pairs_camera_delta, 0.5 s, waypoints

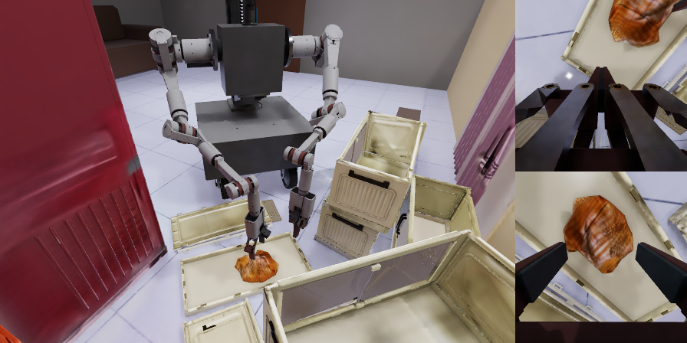R -1 300 954, 5 84 54, -42 51 -75, 77. L 148 238 961, -5 86 50, -78 -35 52, 0. Camera 906, 0 -83 -56

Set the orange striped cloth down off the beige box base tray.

R: position x=+0 y=-3 z=+4 rotation rx=+0.8 ry=-3.4 rz=-1.1 grip=+1 | L: rotation rx=+0.1 ry=+0.1 rz=+0.0
